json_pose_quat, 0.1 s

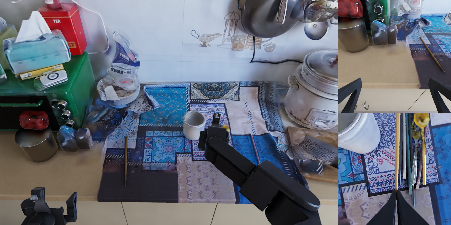R 603 -180 79, 42 -7 -90, -18 -98 -1, 2. L 369 322 126, 94 -1 -35, 0 -100 2, 100. Camera -2 -21 872, 70 1 -71, 1 -100 1
{"right": {"position": [0.603, -0.180, 0.079], "rotation": [0.016, 0.972, -0.090, 0.219], "gripper": 0.002}, "left": {"position": [0.369, 0.322, 0.126], "rotation": [0.008, 0.823, 0.006, 0.568], "gripper": 0.100}}

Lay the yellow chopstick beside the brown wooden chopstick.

{"right": {"position": [0.601, -0.171, 0.137], "rotation": [0.013, 0.968, -0.076, 0.240], "gripper": 0.000}, "left": {"position": [0.369, 0.322, 0.125], "rotation": [0.008, 0.823, 0.007, 0.568], "gripper": 0.099}}
